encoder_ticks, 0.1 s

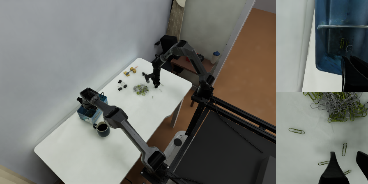R joints -2 137 -71 6 30 -55, 367 -295 35, -3 3 -100, 73 -68 -4, 42. L joints -6 155 -141 1 60 70, 587 231 122, 29 -4 -96, -94 -21 -28, 8. Camera -98 575 1120, 38 -51 -77, -80 -60 0
2031,3605,1242,2121,2394,1427,42,1979,3817,443,2065,2735,2846,8

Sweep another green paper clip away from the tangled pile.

2029,3616,1246,2123,2379,1422,42,1979,3817,443,2065,2735,2846,0
